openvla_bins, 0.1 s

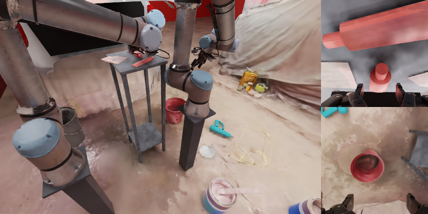R 283 -313 1163, -30 56 77, -77 34 -55, 88. L -139 -332 839, -40 3 92, -86 34 -39, 59. Camera 1213, -2 -77 -64

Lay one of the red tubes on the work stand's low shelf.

128 128 128 128 128 128 255 128 128 128 128 128 128 58
